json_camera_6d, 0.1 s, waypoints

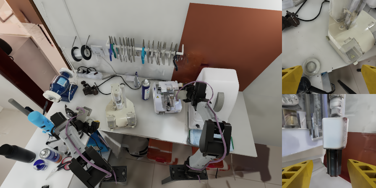R 281 -26 1011, -24 -32 92, -5 -94 -34, 53. L -295 146 890, 34 -20 92, 90 34 -26, 94. Camera 1000, 0 -54 -84
{"right": {"position": [0.281, -0.026, 1.011], "rotation": [-0.971, 0.127, -0.204, -0.050, -0.938, -0.344], "gripper": 0.053}, "left": {"position": [-0.295, 0.146, 0.890], "rotation": [0.261, -0.920, -0.294, 0.904, 0.340, -0.260], "gripper": 0.094}}

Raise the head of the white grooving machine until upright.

{"right": {"position": [0.279, -0.036, 1.019], "rotation": [-0.971, 0.123, -0.205, -0.041, -0.930, -0.366], "gripper": 0.054}, "left": {"position": [-0.295, 0.147, 0.890], "rotation": [0.256, -0.921, -0.293, 0.904, 0.335, -0.265], "gripper": 0.094}}
